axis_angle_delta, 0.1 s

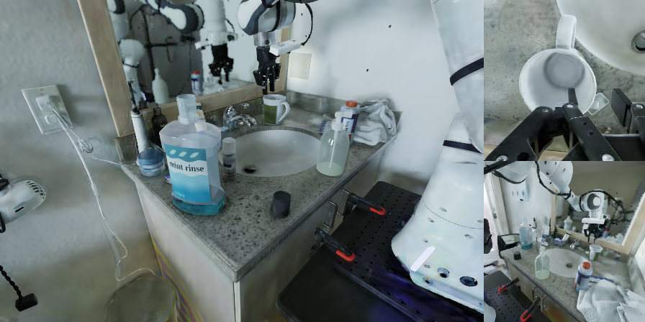R 651 -229 148, -3 -12 -99, 2 99 -12, 41. Camera 49 535 379, 61 -61 -50, -71 -70 -1

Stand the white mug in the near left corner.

position: 0.5 0.0 0.0; rotation: 0.29 -0.87 0.40 1.5; gripper: 4.0
